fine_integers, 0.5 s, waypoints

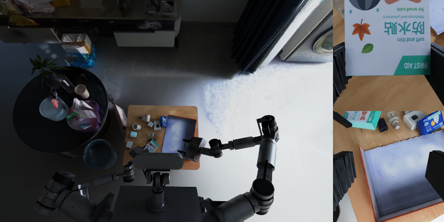R 309 -143 207, 27 58 -77, 90 -44 -1, 72. L 294 99 79, 45 -31 -84, -68 -73 -10, 66. Camera 63 -20 1529, 35 -1 -94, 2 -100 1
30901,-14314,20683,-22525,-14061,-8061,7200,29382,9868,7881,26879,-10995,8463,6607

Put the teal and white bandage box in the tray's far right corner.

30921,-14325,20673,-22530,-14060,-8062,7200,30159,7644,11441,24643,-16055,7210,2557
